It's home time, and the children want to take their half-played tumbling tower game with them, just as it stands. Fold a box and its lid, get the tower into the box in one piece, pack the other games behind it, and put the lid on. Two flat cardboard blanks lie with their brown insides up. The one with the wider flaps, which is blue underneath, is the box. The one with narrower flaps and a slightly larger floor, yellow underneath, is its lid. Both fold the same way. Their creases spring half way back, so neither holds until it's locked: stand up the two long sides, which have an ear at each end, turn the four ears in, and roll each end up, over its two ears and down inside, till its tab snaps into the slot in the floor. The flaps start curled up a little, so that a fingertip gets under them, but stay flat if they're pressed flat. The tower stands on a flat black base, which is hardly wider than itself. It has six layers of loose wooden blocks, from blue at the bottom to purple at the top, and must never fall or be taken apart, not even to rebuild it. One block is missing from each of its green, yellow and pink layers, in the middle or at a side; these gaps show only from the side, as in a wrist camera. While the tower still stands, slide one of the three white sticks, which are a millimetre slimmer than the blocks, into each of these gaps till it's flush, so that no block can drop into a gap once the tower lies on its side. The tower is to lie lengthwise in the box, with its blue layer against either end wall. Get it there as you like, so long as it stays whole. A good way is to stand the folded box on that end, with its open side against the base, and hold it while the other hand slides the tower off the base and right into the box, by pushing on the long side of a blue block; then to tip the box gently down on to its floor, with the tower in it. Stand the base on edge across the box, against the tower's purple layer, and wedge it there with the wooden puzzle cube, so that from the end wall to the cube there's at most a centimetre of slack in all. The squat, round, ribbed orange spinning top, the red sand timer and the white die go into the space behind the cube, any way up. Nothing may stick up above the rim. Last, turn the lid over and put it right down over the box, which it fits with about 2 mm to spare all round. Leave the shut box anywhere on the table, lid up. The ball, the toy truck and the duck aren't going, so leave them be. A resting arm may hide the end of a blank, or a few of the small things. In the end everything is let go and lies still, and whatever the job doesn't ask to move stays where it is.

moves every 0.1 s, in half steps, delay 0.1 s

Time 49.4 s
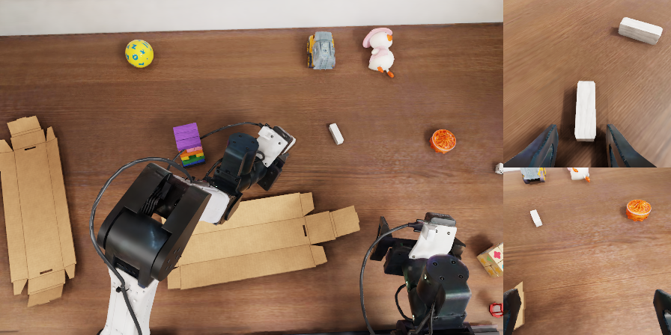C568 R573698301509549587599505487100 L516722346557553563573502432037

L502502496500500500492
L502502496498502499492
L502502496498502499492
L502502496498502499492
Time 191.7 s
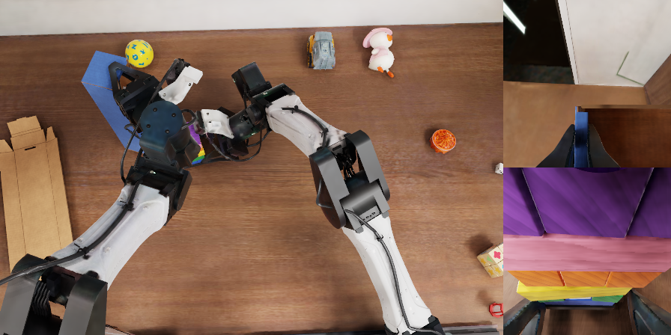C568 R468723346420556478473500596061 L444649352439496579497600503008

R502502496498500499495
R502504496498500499495
R502502496499500497495
R503502499499500497495
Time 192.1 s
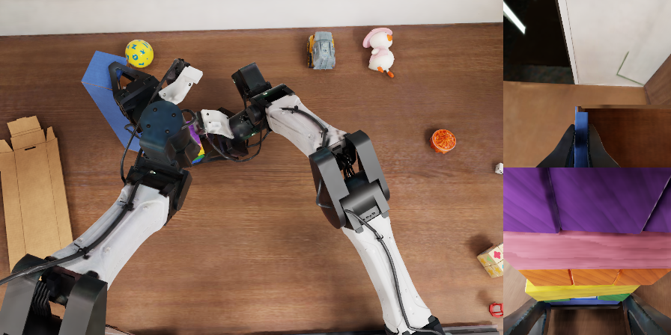C568 R468723346420556477473500596054 L444649352439496579497600503008

R503502499501502498495
R502500501501502498495
R503502499501502498495
R504500502501504498495
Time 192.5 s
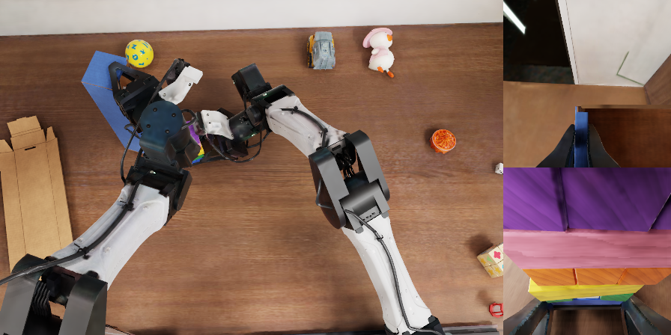C568 R468723346420555477473500596050 L444649352439496579497600503008

R504500500499506497508
R504500500500508496500
R504500500500510496500
R502500501500514496500
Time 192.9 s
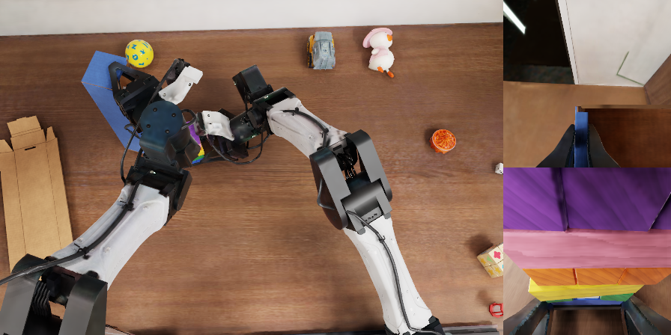C568 R468723346419555479475500597050 L444649352439496579497600503008

R502500501500516496500
R501500498500520496500
R501500498498520495500
R500500496496522494500
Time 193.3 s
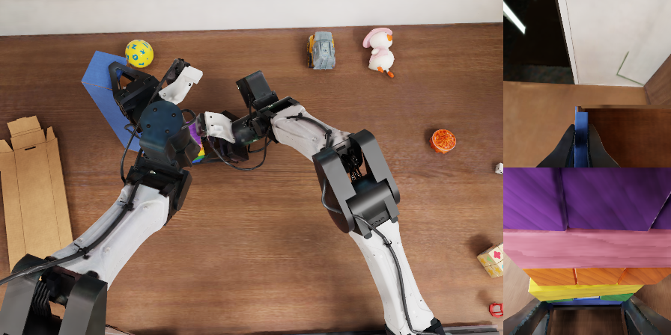C568 R469723346417554486482499598050 L444649352439496579497600503008

R500500496496522494500
R498500495496522494500
R497500492495522496500
R494500493497522497500
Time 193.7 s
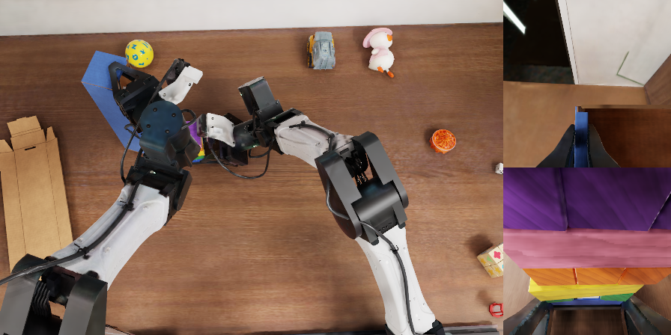C568 R469723346417555495493499600051 L444649352439496579497600503008

R494500493497522497500
R494500493495522496500
R494500493495522496500
R494498495497522497500
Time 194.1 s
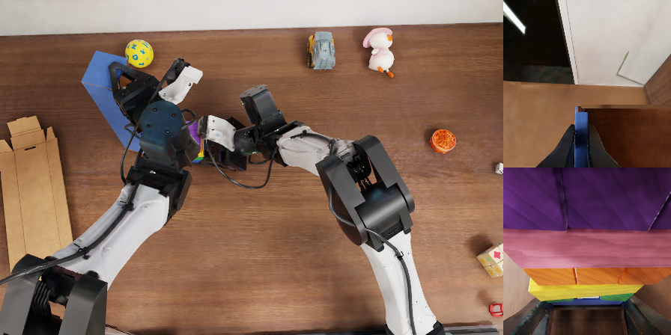C568 R470723345417555504504500600051 L444649352439496579497600503008

R493498497499520497500
R495498498499520497500
R495498498499520497500
R496498498499518497500
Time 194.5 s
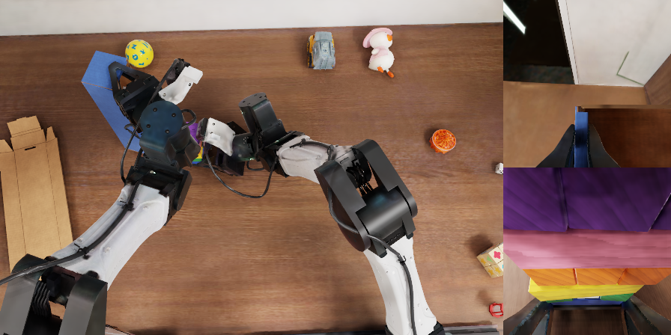C568 R469723345417555511513500599051 L444649352439496579497600503008

R496498500499516497500
R497498501499514497500
R497498501499514497500
R499498502499512497500
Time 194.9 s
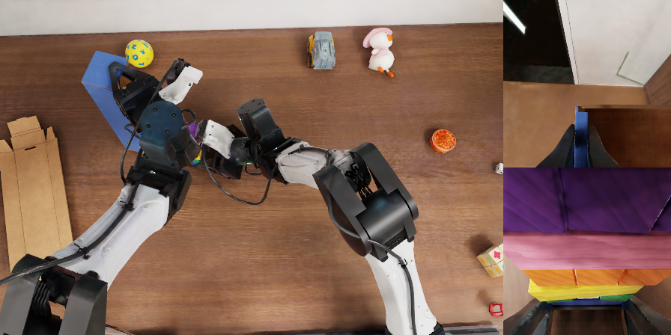C568 R469723344419556516519500598051 L444649352439496579497600503008

R499498502499512497500
R498496504500510500500
R500498504500508500500
R500498504
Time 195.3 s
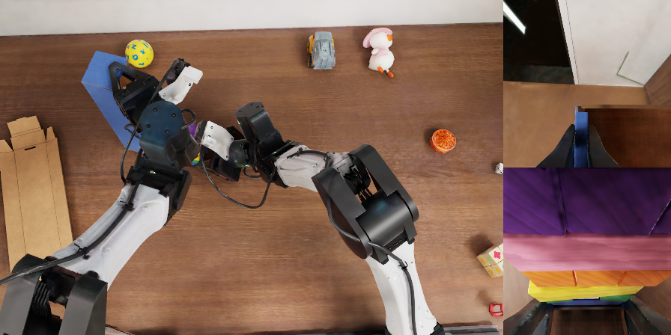C568 R469723344419556518522500597051 L444649352439496579497600503008

R500496504
R500496504
R501498503
R501498503
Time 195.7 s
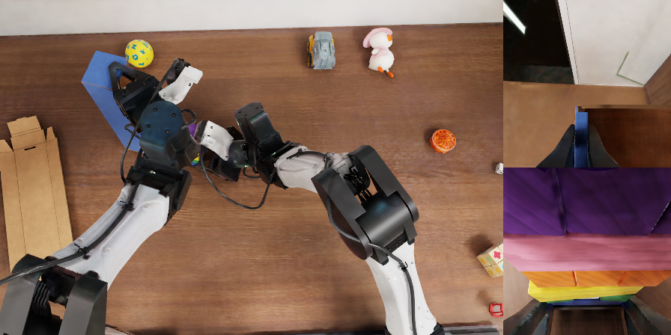C568 R468723344420556519524501597051 L444649352439496579497600503008

R501498503
R500498504
R501498503
R501498503
R501498503
R501498503
R501498503
hold
R501498503
R501498503
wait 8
R501498503500500500524
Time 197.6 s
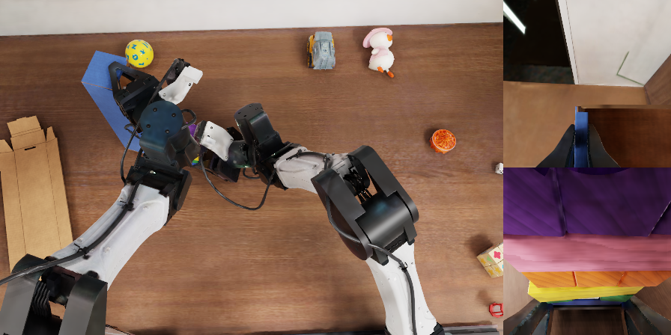C568 R468723344420556520525501597051 L444649352439496579497600503008

R501498503500500500524
R498496499499498502512
R495494496
R496494494
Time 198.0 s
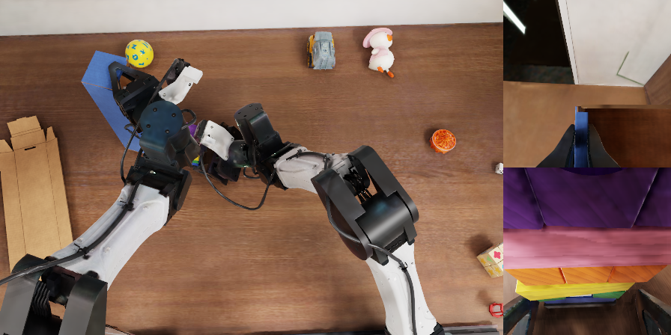C568 R469724345421558522527499596074 L444649352439496579497600503008

R496494494
R496496494
R495496496
R497496497
R497496497
R498496499
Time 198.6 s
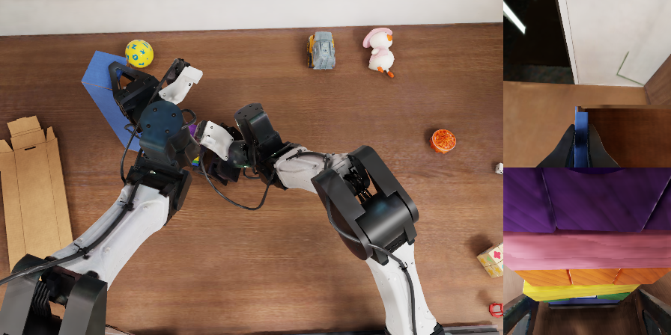C568 R469723344420557521525500597074 L444649352439496579497600503008

hold
hold
hold
R525488498 L505510498498490499493
R551480494 L512518497498480499493
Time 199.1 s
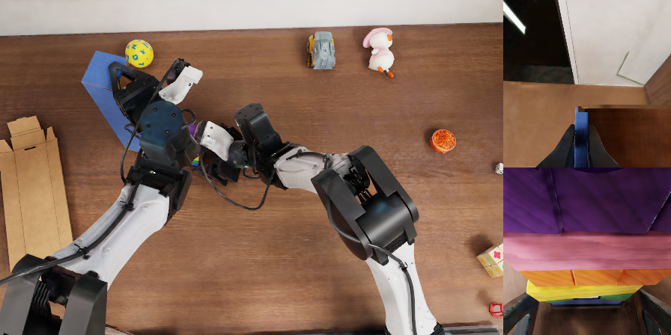C568 R469723344420557520525501597074 L444649351439496579497600503008

R572454480503508497500 L528524497498482499493
R580430472506514496500 L536538498495488502493
R550428448509532500500 L534544498491494505493
R523440438513552501500 L530540500491496505493
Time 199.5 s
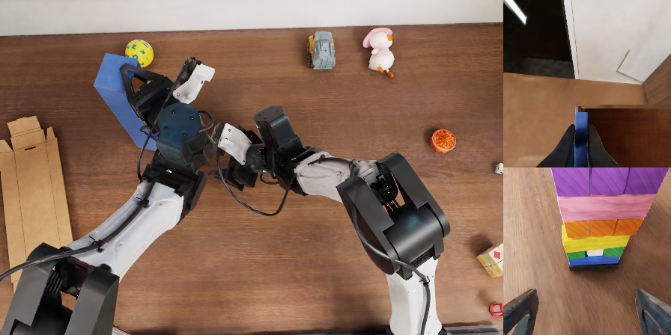C568 R479715339421557523529501596074 L450649350435495576499600507008

R520466430506566507500 L518536504489496506493
R527482429499574513500 L508534506489496506493
R532500468496570514500 L501530507489496506493
R524514500496562514500 L503528508489498506493
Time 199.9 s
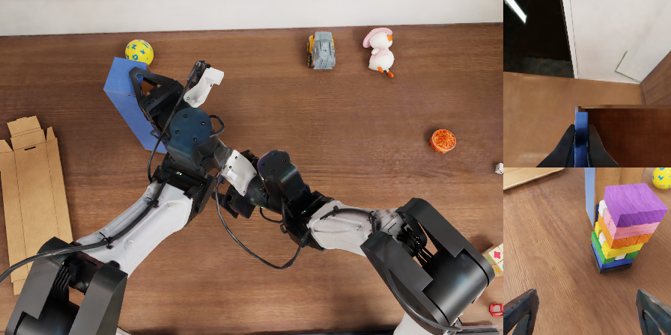C568 R480705325425548545550497587074 L452650349434495575500600507008

R510532526494544508500 L503528508490498507493
R501550533493530501500 L505528509490500507493
R502554525494520495500 L503524508491500505493
R496528520499512497500 L503514503
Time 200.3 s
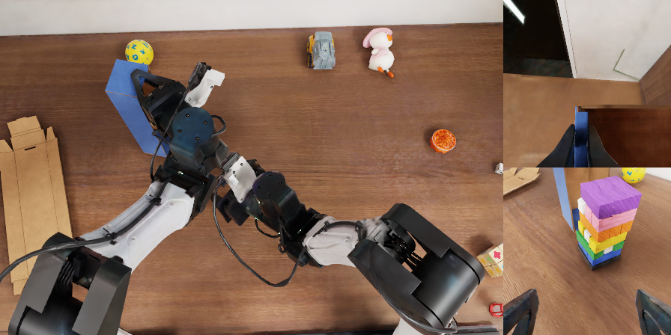C568 R481708326432545557565502576074 L453652350434496575498600504008

R493502516504510502500 L501506503
R492502514504508500500 L501504503
R492506512503506499500
R493506510503506499500
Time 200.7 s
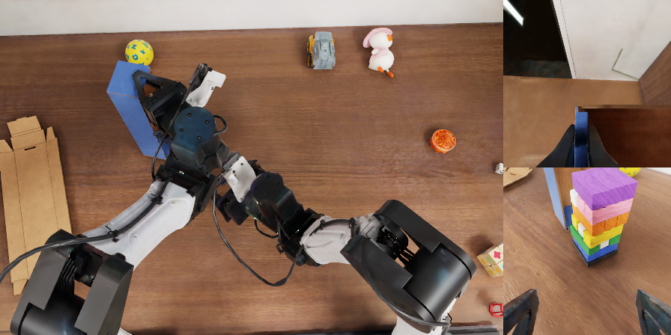C568 R481709327434545559567502574074 L453654350434496575497600502008

R496506509
R498504505
R498502504
hold
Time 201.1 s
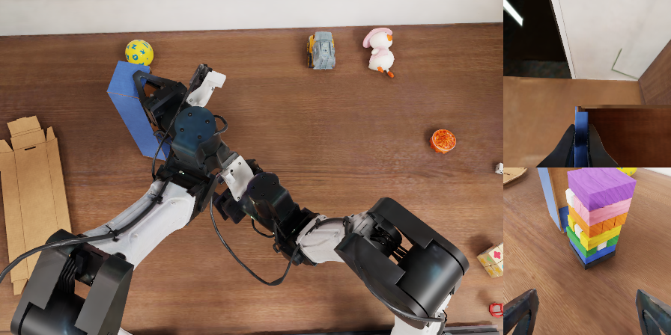C568 R481710329435545561569501573074 L453654350434497575497600502008

hold
hold
L504502495
L509502491
L514504489
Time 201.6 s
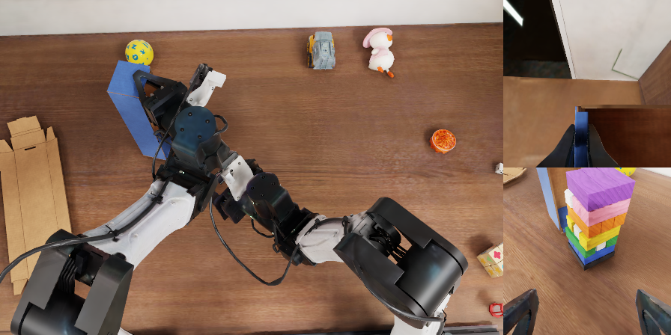C568 R481710329435545561569501572074 L453654350434497575497600502008

L514506489
L509506489
L509506491498500499493
L511508490
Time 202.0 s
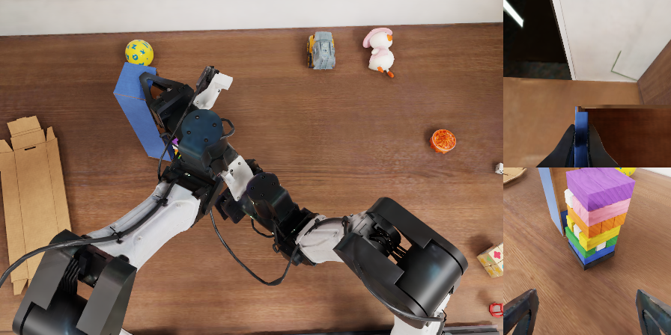C568 R481710329435545561569501572074 L456654349434497575497600502008

L511506490
L506502492
L501502494
L498502495
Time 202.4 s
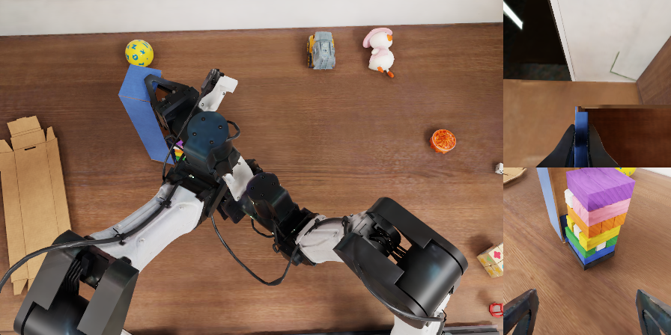C568 R481710329435545561569501572074 L458654349435497576497600501008

L498502495
L499502497
L499502497
L499502497
L499502497
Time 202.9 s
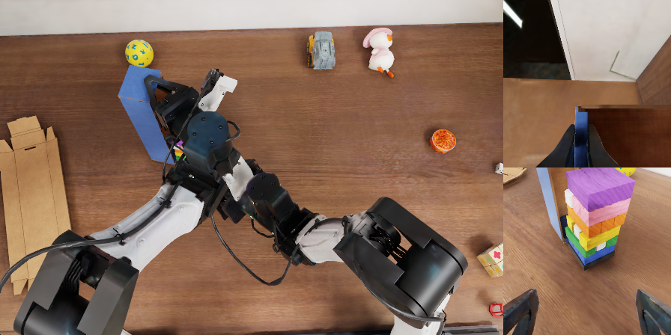C568 R481710329435545561569501572074 L457654348434497575497600501008

hold
hold
hold
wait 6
L501502498
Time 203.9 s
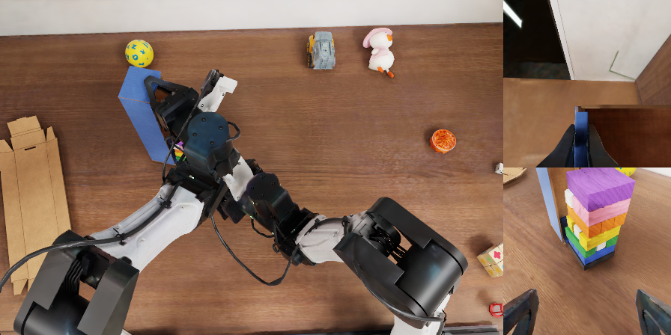C568 R481710329435545561569501572074 L457655348434497575497600501008

L500506500501502498493
L500508500
L500508500
L500506500
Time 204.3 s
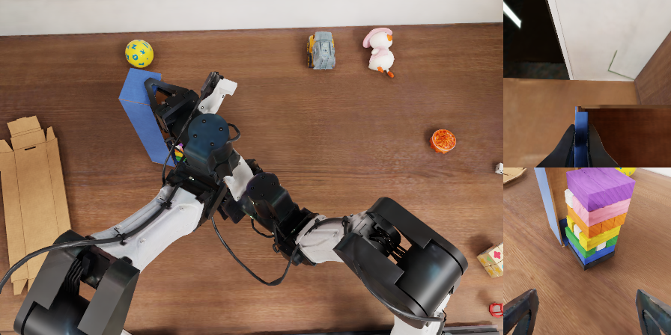C568 R481710329435545561569501572074 L457656348435498576497600501008

L499508502
L499508502
L501506503
L501506503
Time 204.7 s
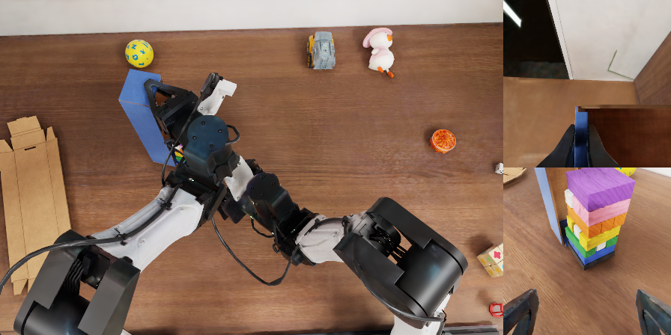C568 R480710329435545561569501572074 L457656348434498575498600501008

L501506503
L501506503
L501506503
L501506503
L501506503
L501506503
L501506503
L501506503
L500500500
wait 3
R510500511497486497510
R520502520497474492510
R525500528498460490505
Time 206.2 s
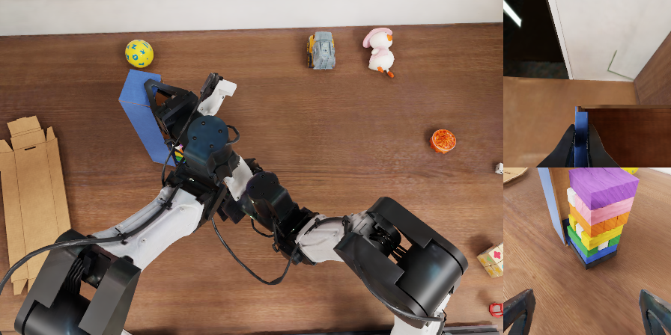C568 R481711329434547559567501574081 L457656348434498575498600502008

R524492530500450491500
R514488524501442494500
R509486519502438495500
R500490520502436496500
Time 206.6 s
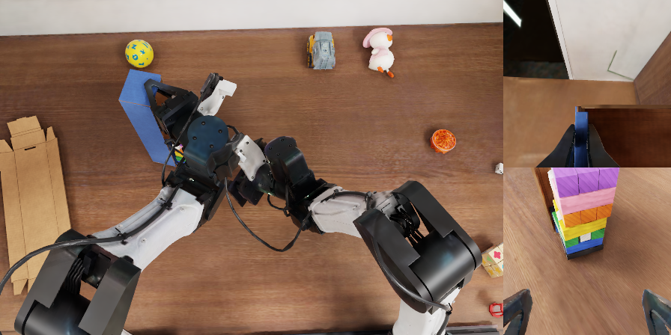C568 R486712336428555543552501585083 L457656348435498576498600502008

R495492522502436496500
R476490515505452502500
R465486509510468507500
R465492500506482505500
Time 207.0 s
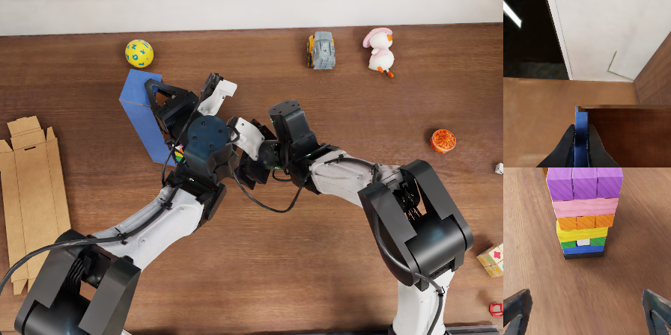C568 R484712341422558524530501596083 L457656348435498576498600501008

R470498498501488503500
R472502494497492501500
R484502493497494501500
R487504494496496500500
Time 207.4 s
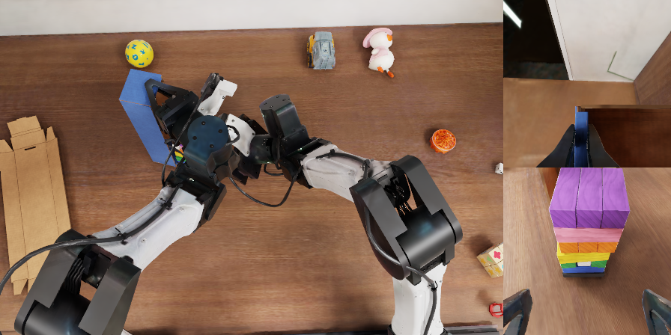C568 R479711342420556522525499597083 L457656348435498576498600501008

R486504496
R482504496
R482506496
R486506498
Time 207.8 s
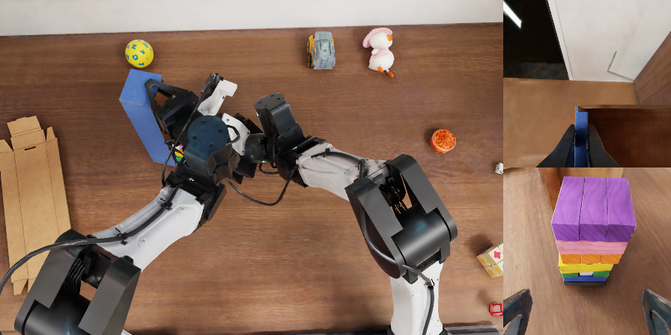C568 R476710342419556521524499597083 L457656348435498576498600501008

R493508497
R499506497
R502506496
R501506498
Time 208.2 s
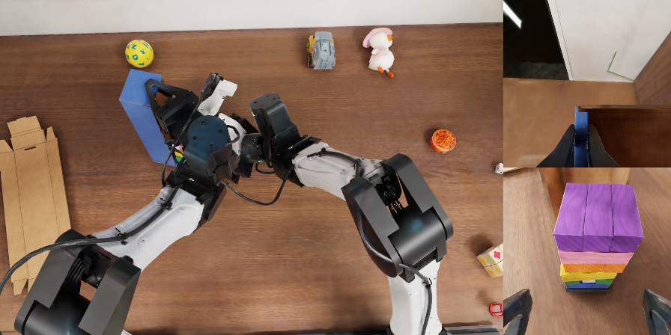C568 R475710342419555520523499597083 L457656348435498576498600501008

R501506498
R501506498
R501506498
R501504498
hold
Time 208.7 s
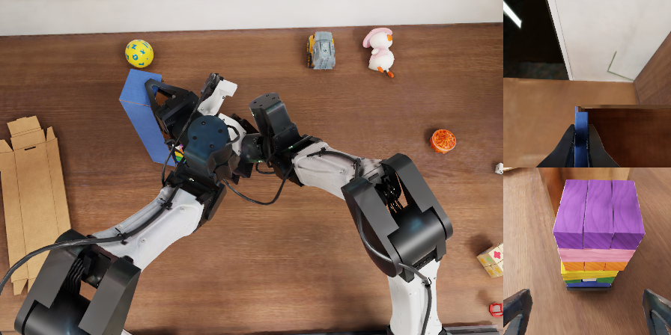C568 R475711342419556519524500597083 L457656348435498576498600501008

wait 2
R504496502504500511500
R506490505506500520500
R512494497503500528500
R521508483495496526500
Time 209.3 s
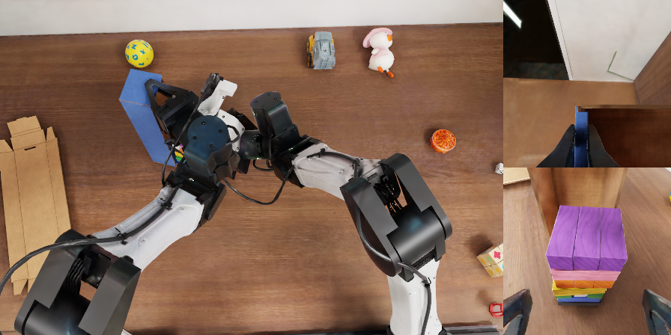C568 R473707344415548524524495597083 L457656348435498576498600501008

R525514483490496526500
R524510485491496529500
R521508483491496529500
R517510481490496528500
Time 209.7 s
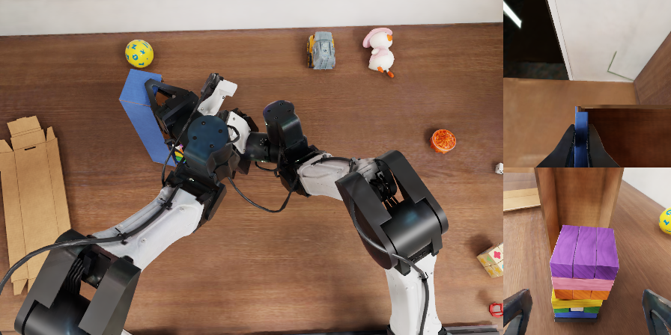C568 R473704345408530525524493597083 L457656348435498576498600501008

R503512484487496520500
R491516485485496513500
R481514489486498507500
R474508495492498503500
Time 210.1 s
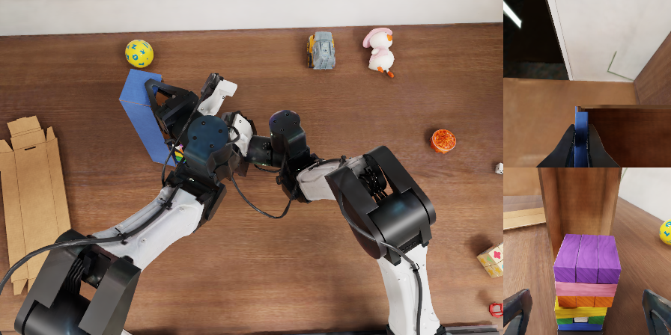C568 R472704344405520524524498597083 L457656348435498576498600501008

R463498499
R464494506
R480498506
R483502508
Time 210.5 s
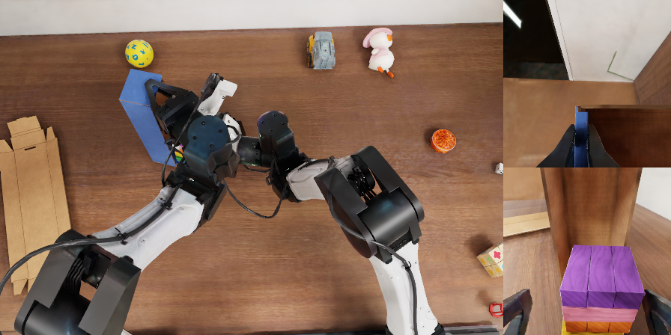C568 R465704343404519521521500598083 L457656348435498576498600501008

R483504508
R482502507
R487502505
R489502506
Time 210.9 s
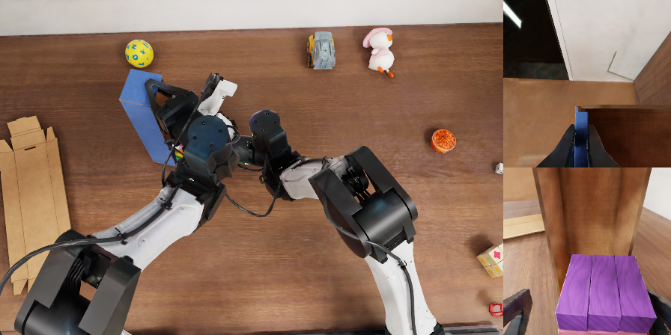C568 R462704344404519521522500598083 L457656348435498576498600501008

R489502506
R487504505
R487504505
R493502506
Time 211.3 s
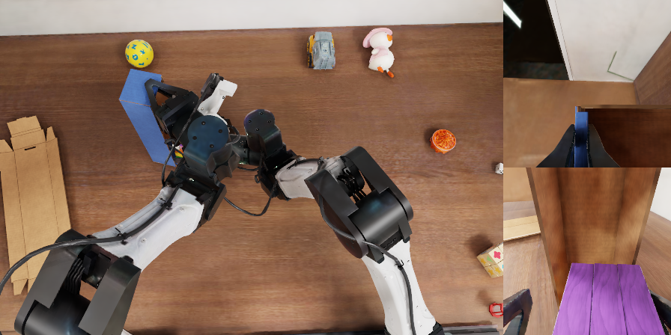C568 R460704344404519521522500598083 L457656348435498576498600501008

R498502505
R502502505
R503502503
R501504503
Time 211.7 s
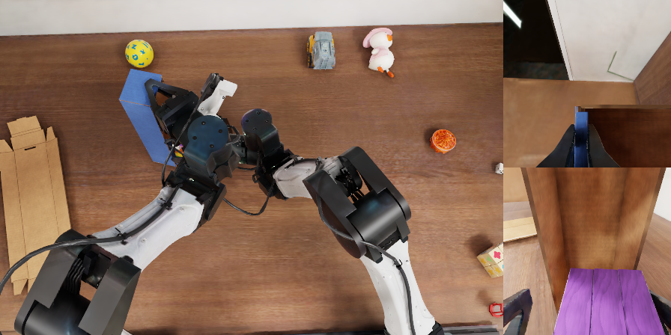C568 R459704345404519522522500598083 L457656348435498576498600501008

R501504503
R501504503
hold
hold
hold
